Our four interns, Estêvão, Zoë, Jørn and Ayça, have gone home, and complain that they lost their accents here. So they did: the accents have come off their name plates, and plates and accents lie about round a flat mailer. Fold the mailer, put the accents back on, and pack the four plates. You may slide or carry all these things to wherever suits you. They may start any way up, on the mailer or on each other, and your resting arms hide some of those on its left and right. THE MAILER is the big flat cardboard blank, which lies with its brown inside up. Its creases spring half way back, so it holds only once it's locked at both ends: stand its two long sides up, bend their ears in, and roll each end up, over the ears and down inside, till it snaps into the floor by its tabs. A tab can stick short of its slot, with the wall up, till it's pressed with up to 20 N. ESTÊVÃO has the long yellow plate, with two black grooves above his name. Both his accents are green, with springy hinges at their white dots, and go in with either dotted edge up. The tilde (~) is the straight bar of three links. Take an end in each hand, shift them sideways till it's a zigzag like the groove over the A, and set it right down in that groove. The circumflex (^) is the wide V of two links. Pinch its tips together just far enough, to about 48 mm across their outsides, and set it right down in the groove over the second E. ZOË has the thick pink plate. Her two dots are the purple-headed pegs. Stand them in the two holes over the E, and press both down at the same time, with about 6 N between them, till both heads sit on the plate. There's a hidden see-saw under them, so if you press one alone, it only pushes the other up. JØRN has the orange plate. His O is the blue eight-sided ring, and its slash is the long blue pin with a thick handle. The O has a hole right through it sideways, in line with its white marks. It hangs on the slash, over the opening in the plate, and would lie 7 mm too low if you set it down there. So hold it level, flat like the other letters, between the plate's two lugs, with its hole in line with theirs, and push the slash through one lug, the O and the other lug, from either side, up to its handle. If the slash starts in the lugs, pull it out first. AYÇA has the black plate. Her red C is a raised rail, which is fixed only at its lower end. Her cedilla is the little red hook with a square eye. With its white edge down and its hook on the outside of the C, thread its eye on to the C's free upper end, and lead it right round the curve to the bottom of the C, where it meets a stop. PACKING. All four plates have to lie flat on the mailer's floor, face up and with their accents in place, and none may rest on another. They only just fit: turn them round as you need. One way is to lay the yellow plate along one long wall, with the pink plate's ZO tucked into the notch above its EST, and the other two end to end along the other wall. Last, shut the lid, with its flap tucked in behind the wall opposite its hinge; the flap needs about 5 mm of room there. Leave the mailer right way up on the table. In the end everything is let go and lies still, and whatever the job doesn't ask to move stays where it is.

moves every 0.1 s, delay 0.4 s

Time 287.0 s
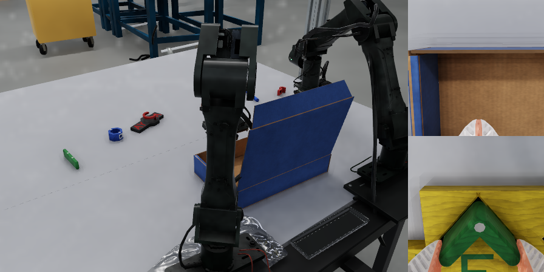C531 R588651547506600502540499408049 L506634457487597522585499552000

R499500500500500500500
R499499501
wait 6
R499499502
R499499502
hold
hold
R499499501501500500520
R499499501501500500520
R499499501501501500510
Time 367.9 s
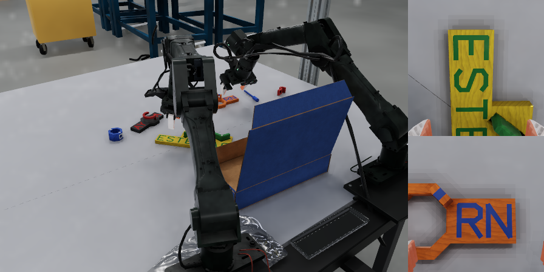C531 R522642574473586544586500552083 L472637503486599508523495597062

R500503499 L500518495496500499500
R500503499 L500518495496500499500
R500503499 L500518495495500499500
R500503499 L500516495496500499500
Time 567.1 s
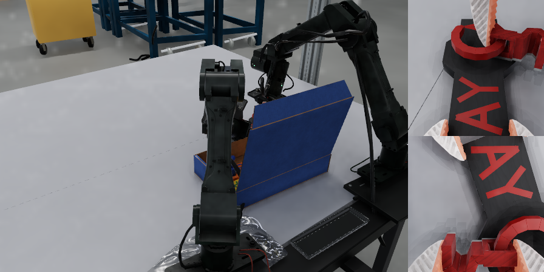C531 R547648527480596482441503580044 L531651518555542572579501439039

R510501507501496500500 L503500498
R511500507 L503500498
R510500507 L503500498
R510500507 L503500498
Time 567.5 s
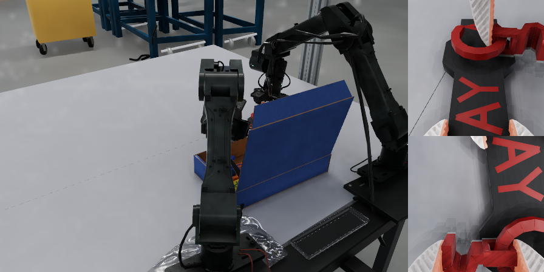C531 R547648528482596479428502569044 L530651519555542572580501439039

R510500507 L503500499
R510501507 L503500498
R510500507 L502500499
R509501506 L502500499
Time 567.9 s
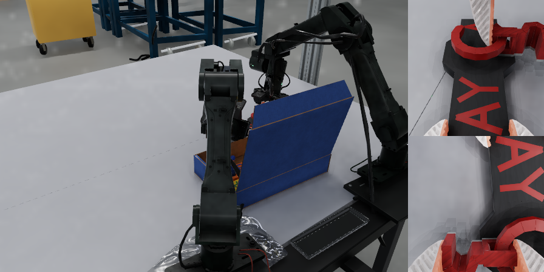C531 R547648528483596479427502568044 L530651519555542572579501439039

R508501506 L502500499
R508501506 L502500499
R508501506 L502500499
R508501505
R507501505
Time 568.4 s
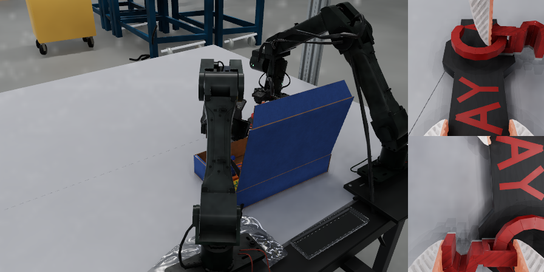C531 R547648528482596479427501568044 L530651518555542572579500439039

R507501505
R507501505
R507501505
R506501505
R507501505
R506501505
R506501505
R506501505
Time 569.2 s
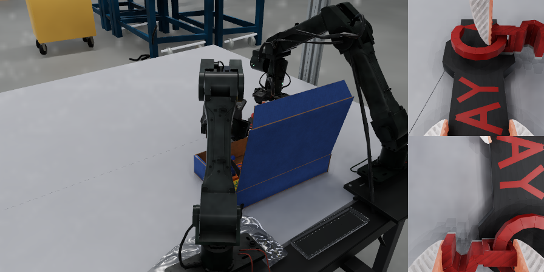C531 R548648528482596479426501568044 L531651518556541572579501439039

R506501505
R506501505
R506501505
R506501504
R505501504
R504501503
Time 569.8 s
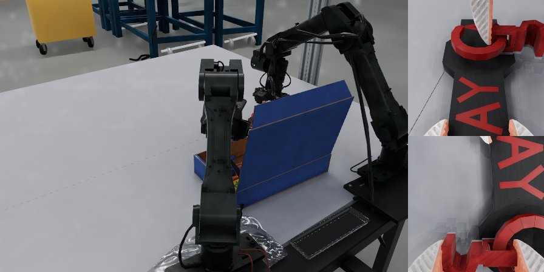C531 R548648528481596478426501568044 L531651518556541572579501438039

R504501503
R504501503 L499500500
R504501503 L500499500
R504501503
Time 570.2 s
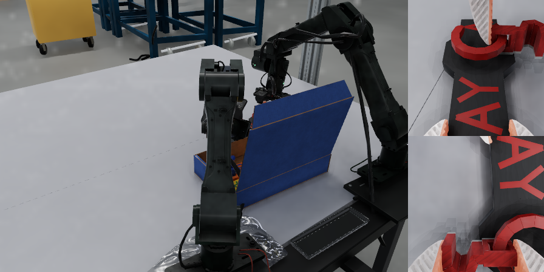C531 R548648528482596477426502568044 L531651518556541572579501438039

R504501503
R504501503
R504501503
R504501503
R504501503
R504501503
R504501503
R503501503 L499499500500500500524
R503501502 L499499499500500500524
R499500498 L499500500500500500514
R490500490498498503500
R488500488497497503500
R488500488497497503500 L498499500
R484499485497497504500 L498499500
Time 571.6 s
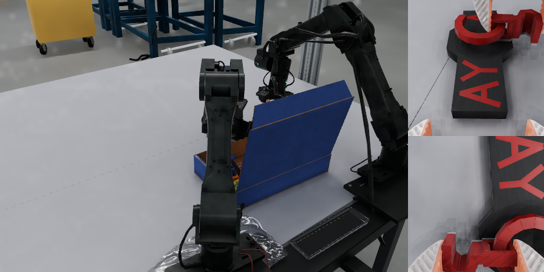C531 R552648532485597481428502570044 L532651518556542571578500438061

R481498482496496504500
R481498482496496504524 L495502497499499500500
R481498482496496504524 L492504493497498500500
R479498481495496506513 L491496492497499500500
R476497479493496508500 L492489492497499500500
R475489480494497509500 L494480494
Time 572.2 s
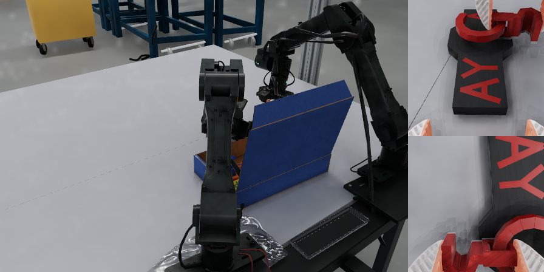C531 R553648533487598483428503570054 L531651518557541571578500438061

R474480481495497511500 L494476494
R474473482495497511500 L491474488502502502500
R474466483496497511500 L488473482505503504500
R473460486497497512500 L484474476509505506500
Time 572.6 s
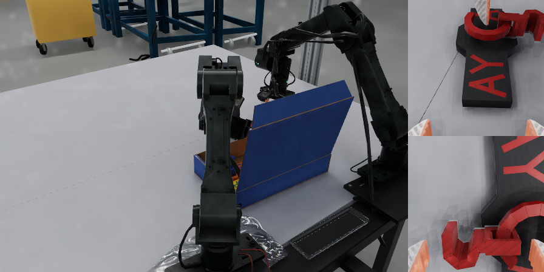C531 R554649534489598485428503570067 L529647517555543571579498439061

R473457487498497513500 L484477471512507508500
R472460488498497513500 L487484474511507508500
R465465484500495510500 L486489471513508510494
R458469480502494507500 L484491468516509512494
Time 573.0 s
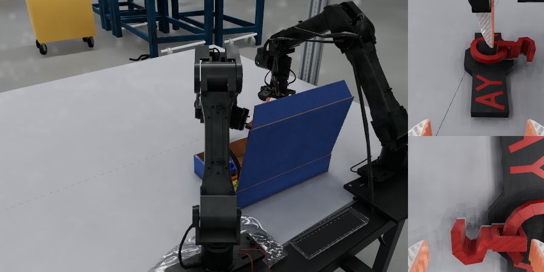C531 R555647533491598483428506569067 L525636514555541572579503438061

R460474479501494507500 L488498475511507509500
R451481473504493504495 L488498474512507510500
R446487470506493501495 L487497470515508511500
R444502468507493499500 L483496465517508513495
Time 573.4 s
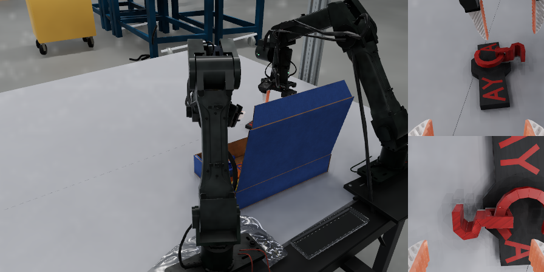C531 R555640535492599486428504570067 L519627506557535575574518435058

R447518467505494498500 L482495466517508514495
R460523470501496499500 L490500474512507511500
R471514473497497502500 L491500473513507511500
R476502475495498505500 L488500470515507513500
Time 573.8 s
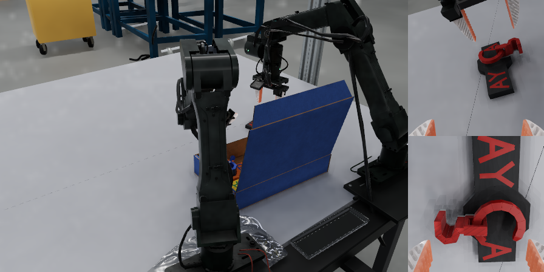C531 R547637533497600497425500566063 L513623498558528577567537436055

R477499474494497506500 L483500465517507514494
R476499473493497507500 L483500464518507515494
R475499472492496507500 L485503463517507516500
R474499472492496507500 L486505462517507516500
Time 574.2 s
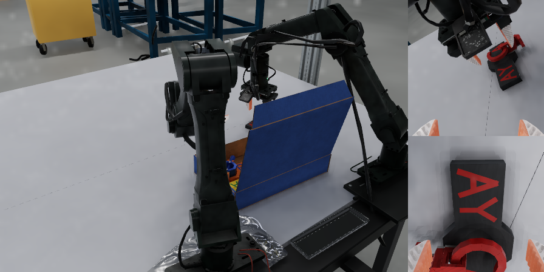C531 R541642532505600506423500564063 L506620488559521578557558442052

R474499472492496508500 L485505463517507516500
R474499471492496508500 L486507463517507516500
R474499471491496508500 L487508463517507516500
R474499471491496508500 L489508465515507515500
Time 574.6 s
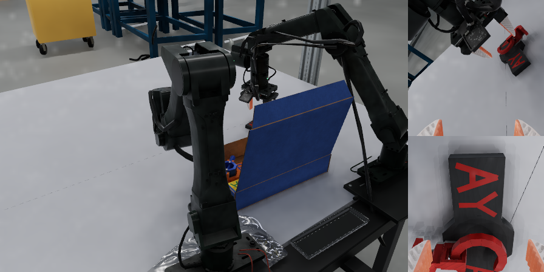C531 R542642532506600507424500565063 L498617478558515580543578454047

R474499471491496508500 L495508473511506511500
R474499471491496508500 L498507477510505510500
R474499471491496508500 L498508479508504508500
R476499474492497507500 L496509480507503507500
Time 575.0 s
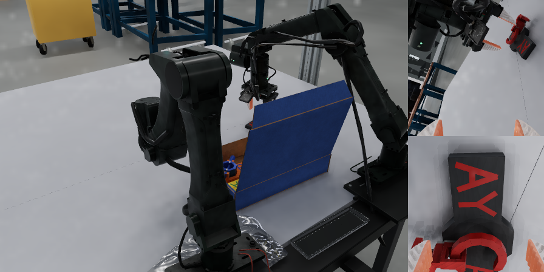C531 R542642532506600507424500565063 L492617469559510580529590468047

R481499479492498507500 L497508483506503506500
R487499487494499506500 L499509486504503504500
R491500490494500505500 L500509488503503503500
R491499490494500505500 L500510488502502502500
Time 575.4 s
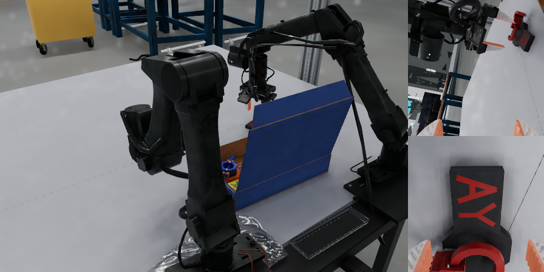C531 R539642529504600506422500562063 L488617461560507580515597480047

R491500490494500505500 L500510488501502501500
R491499490495500505500 L500511489501501501500
R492499490495500505500 L501510490501501501500
R492500490494500504500 L502510493
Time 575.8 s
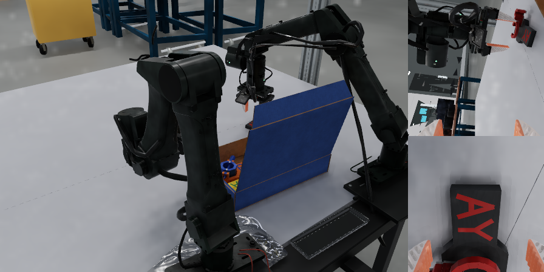C531 R537642528504600505422500562063 L486616458561505579509599486047

R492500490494499504500 L503510495
R492499491495499505500 L503510496497501497500
R491500491495499505500 L502510496497500497500
R493500490494499504500 L502510497497500497500
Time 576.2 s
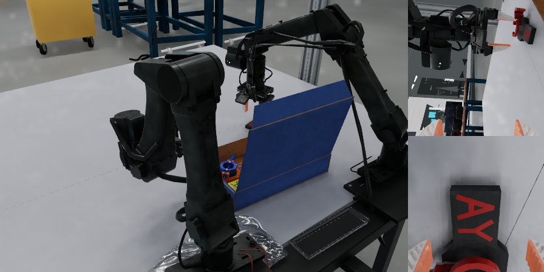C531 R537642528503600505422500562063 L485616456562505579505599490047

R492500490494499504500 L502510497496500497500
R492500490495499504500 L502511497496500497500
R491500491495499505500 L502508498
R492500490495499505500 L501506498
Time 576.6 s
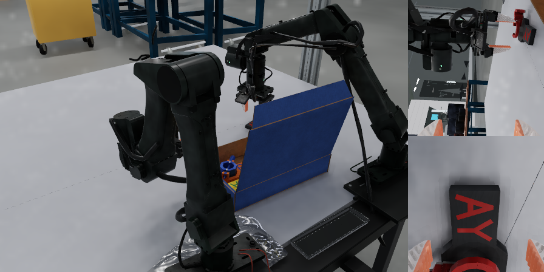C531 R537642528503600505422500562063 L485616456562504578504600491047

R493500490494499504500 L501506498
R493500490494499504500 L502506499
R492500490494499504500 L502506499498499497500
R492500491495499505500 L501506499498499497500
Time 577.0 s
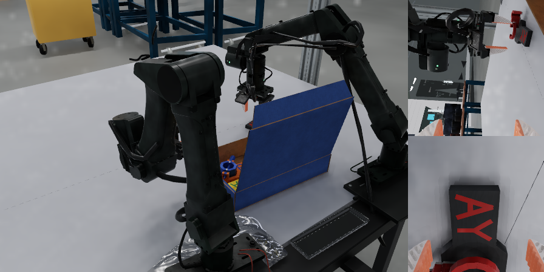C531 R537642528503600505422500562063 L486617456563505578505599490047

R491500491495499505500 L502510498494499494500
R493500490494499504500 L503514497493499493500
R493500490494499504500 L502512497494500494500
R492500490494499504500 L502511498495500495500
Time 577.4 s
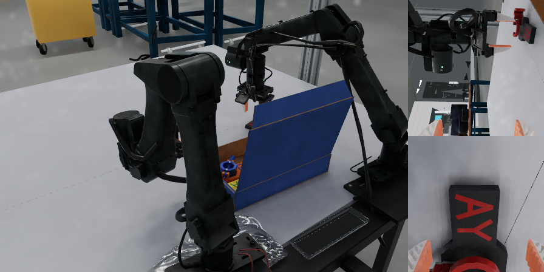C531 R537642528503600505422499562063 L485615456562504578500600495047

R492500490495499505500 L502511498495500495500
R491500491495499505500 L502510498496499496500
R493500490494499504500 L502510498496499496500
R496500493494500504500 L502511498495499496500
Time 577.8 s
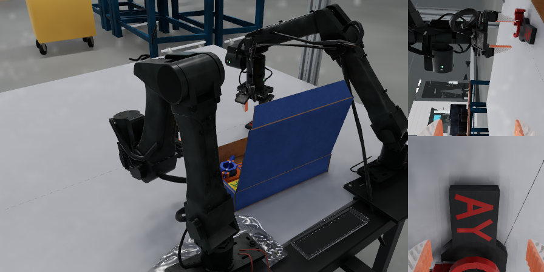C531 R537642528503600505422499562063 L485616456563504578503600492047

R499500496494500504500 L502512498495499495500
R500500497495500505500 L502510498497499497500
R501500498495500505500 L502510498496499496500
R504500498494500504500 L502512498494499494500
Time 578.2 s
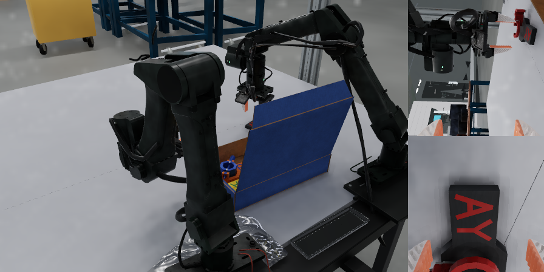C531 R537642528503600505422499562063 L485616456563505578504600491047

R505500500494500504500 L502512498494499494500
R505500499494500504500 L502512498494499494500
R503500497494499504500 L502512498494499495500
R501500494494499504500 L502512498494499495500
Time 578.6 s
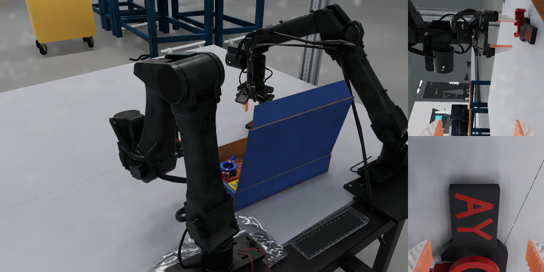C531 R538642529503600505423500563063 L485616456563504578502600493047

R499500493495498504500 L501509499497499497500
R499500492494498504500 L501507499
R499500492494498504500 L501508499497499497500
R498500492495499504500 L501511499495499495500
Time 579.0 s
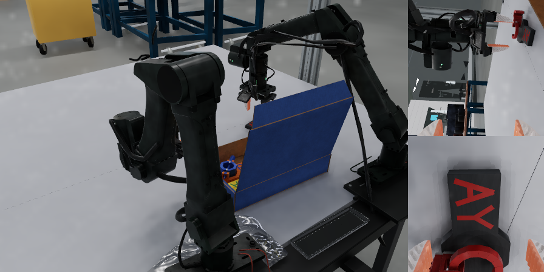C531 R540642530503600505423500564063 L486617455563505578506599489047

R498500492495499504500 L501510499495499496500
R499500492494499504500 L501510499496499496500
R499499493495499504500 L501508500497499498500
R498500493495499505500 L500508500497499497500
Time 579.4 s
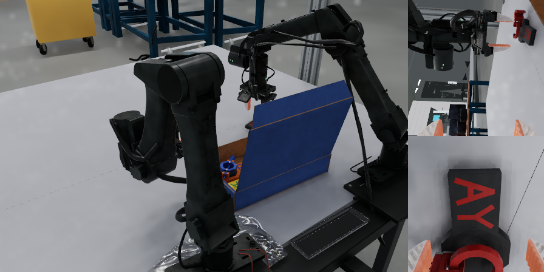C531 R540642530503600505423500564063 L486616455563504578503600492047

R498499493495499504500 L500509500497499497500
R498499493495499504500 L500508500498499498500
R498498493495499505500 L501510499496499496500
R498498493495499505500 L501510499496499496500
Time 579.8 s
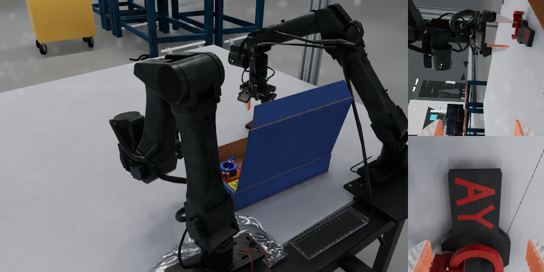C531 R540642530503600505423500564063 L486617455563505578505599490047

R498498493495499504500 L501510499496499496500
R498498493495499505500 L501510499496499496500
R498498493495499505500 L501511499495499496500
R498499493495499505500 L501511499495499496500
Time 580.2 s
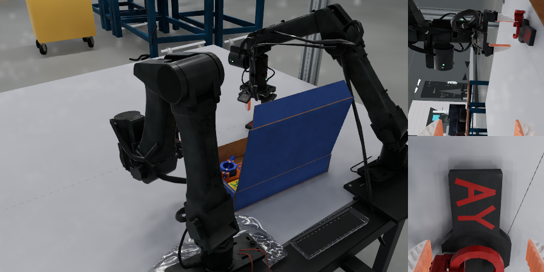C531 R540643530504600504423500564063 L486616455563504578503600492047

R498500494495499505500 L500509500497499498500
R497504494495499505500 L500507500
R497507495495499505500 L500506500
R498511494494499504500 L500506500
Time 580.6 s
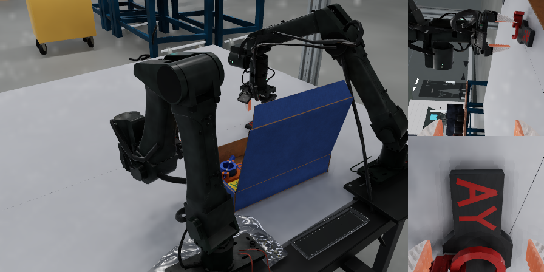C531 R540643530504600504423500564063 L486617455563505578506599489047

R499514493494499504500 L500506500
R500517493494499503500 L500506500
R501519492493499502500 L500506500
R501515492493499502500 L500506500
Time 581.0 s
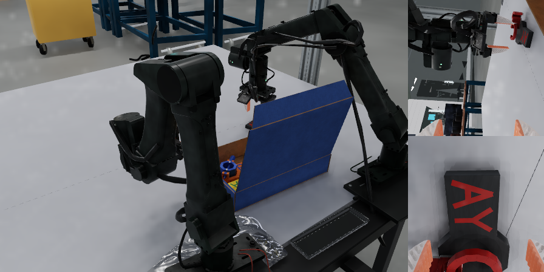C531 R539644531502600506423498564063 L486617455563505578505599490047

R501515492493499503500 L500506500
R500514492493499503500 L500506500
R501514492493499503500 L500506500
R501515492493499503500 L500505500
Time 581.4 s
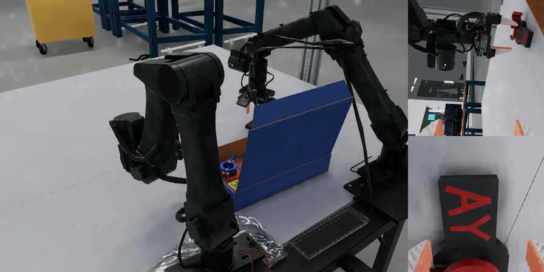C531 R539647531502600506423498564063 L486617455563505578505599490047

R501516492493499503500 L500504500
R500516492493499503500 L500502500
R501513491493499503500
R501510491493499503500
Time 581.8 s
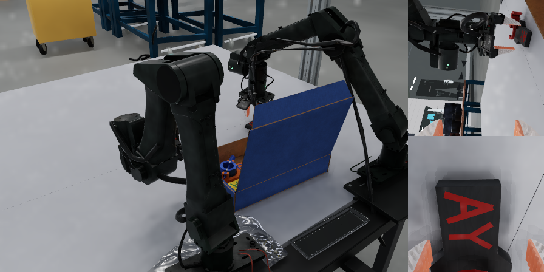C531 R539649531502600506423498564063 L486618455562505578506599489047

R500507492493499503500
R499506492494499503500
R499506492494499503500
R499506492494499503500
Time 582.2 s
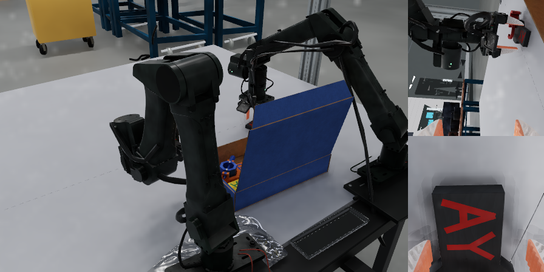C531 R539652531502600505423498564063 L486618455562505578506599489047

R499506492494499503500
R499506492494499503500
R500505493494499503500
R500504495496499502500
R500502498497499502500
R500501498
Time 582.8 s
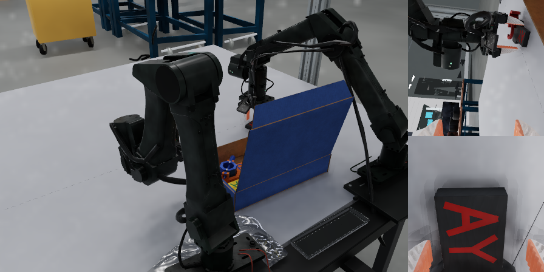C531 R539652530502600504423499564063 L486619455562505578506599488047

hold
hold
R500501499499500501492
R500501499499500500492
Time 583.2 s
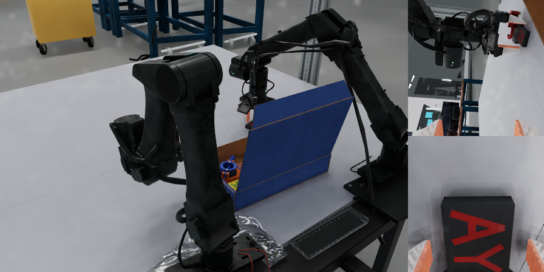C531 R539653529500600501423500563063 L486619455562505578506599488047

R500500499500500500484
R500500500500500500484
R500500500500500500484
R500500500500500500489
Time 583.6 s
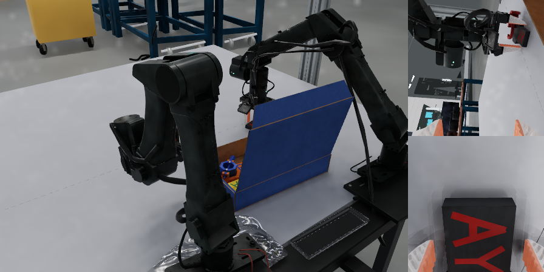C531 R539653529500600500423500563057 L486619455562505578506599488047

R500500500500500500491
R500500500500500500492
R500500500500500500492
hold
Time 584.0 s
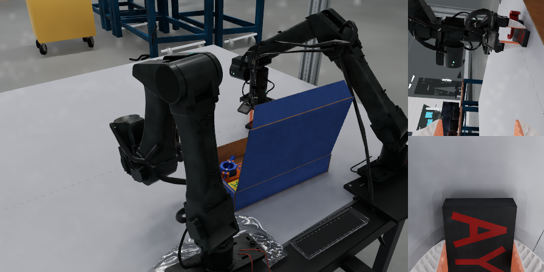C531 R539653529500600500423500563040 L486619455562505578506599488047

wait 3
R495486504502500503490
R490471508504500505490
R490463507504500505490
R489456506505499506490
R490450489504500506490
R490444474505500506490
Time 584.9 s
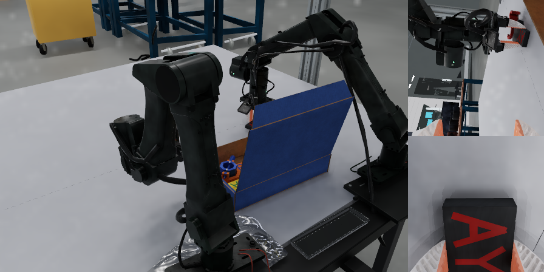C531 R539653529500600500423500563040 L486619455562505578506599488047

R491440461505501506490
R492444449503501505490
R495457449502502503490
R498467453501503503490
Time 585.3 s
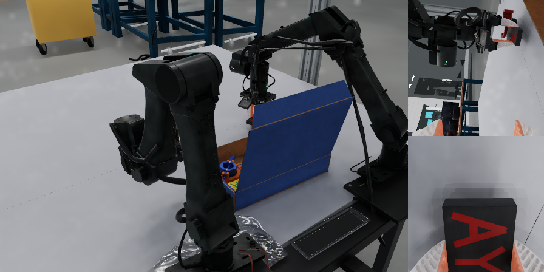C531 R540645528499600501423499563040 L486619455562505578506599488047

R499474459501504502490
R500479458501504502490
R499482456501504502490
R500483456501504502490
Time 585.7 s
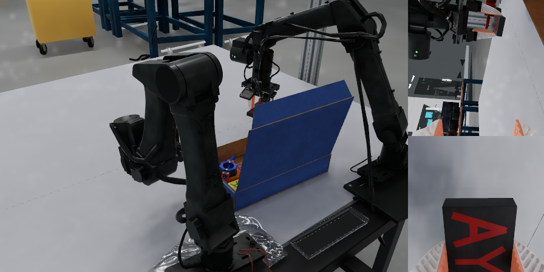C531 R538633512497600501421497562040 L486619455562505578506599488047

R500485456501504502490
R500486458501505502490
R500487462501504502490
R500487471502504503490
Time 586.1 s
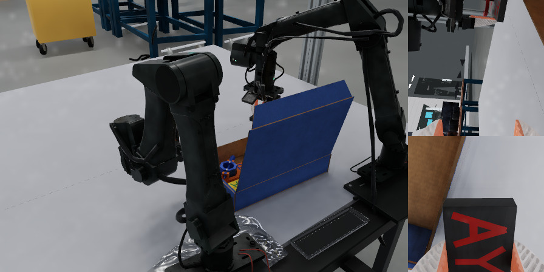C531 R539631500499600500422499562040 L486619455562505578506599488047

R501488476502504503490
R501489479502504503490
R499489482502503503490
R498489484502503503490
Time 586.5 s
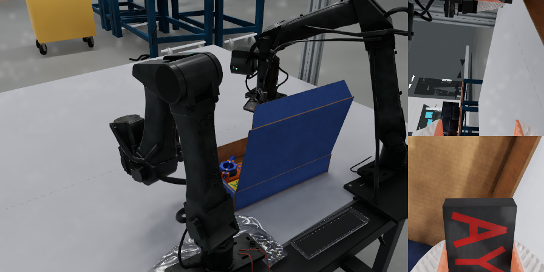C531 R540631486501600499422501563040 L486619455562505578506599488047

R498489487502503503490
R499489488502502503490
R499489488502502503490
R499488488502501503490
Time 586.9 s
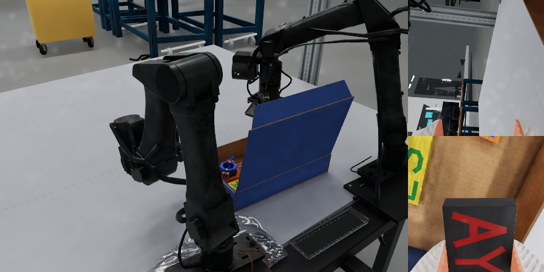C531 R540631481502600499423502564040 L486619455562505578506599488047

R499488489502501503490
R499488492502501504490
R499488495502501504490
R499488496502501504490
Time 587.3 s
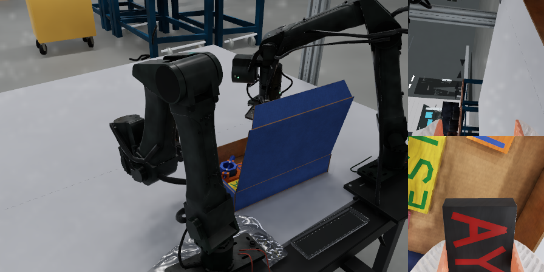C531 R541632477503600499424503565040 L486619455562505578506599488047

R498488496502501504490
R498488496502501504490
R497487497502501504490
R497487496502501504490
